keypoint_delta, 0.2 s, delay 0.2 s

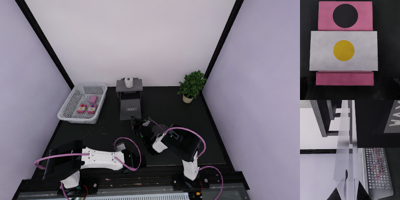R -96 698 451, -54 0 84, 0 100 0, 8. L -141 829 244, -23 85 47, 89 -1 46, 80. Camera 847, 2 76 65, 100 -2 0

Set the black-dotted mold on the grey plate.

R500500500500508500500492500 L498498500498499506490495501
